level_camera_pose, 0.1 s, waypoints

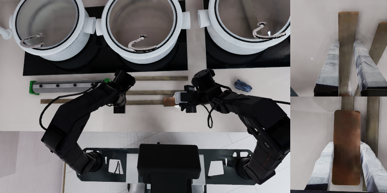R 40 826 108, -73 69 -1, -4 -3 100, 38. L -189 839 107, 1 100 1, 0 -1 100, 21. Camera 851, -11 98 15, 99 11 0
R510707277427569499496497600038 L453710277501600501500499600021

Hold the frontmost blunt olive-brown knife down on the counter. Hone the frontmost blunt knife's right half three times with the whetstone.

R523708276430571499500501600000 L453710277500600501500499600000
